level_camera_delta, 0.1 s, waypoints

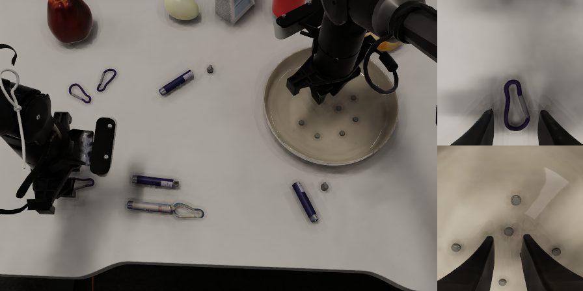R 147 677 397, 0 100 -2, 86 1 51, 21. L -238 696 260, -1 100 -1, -4 -1 -100, 33. Camera 715, -2 91 41, 100 2 0

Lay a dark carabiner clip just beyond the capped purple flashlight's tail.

R501500499500499500501 L498511497499500501467
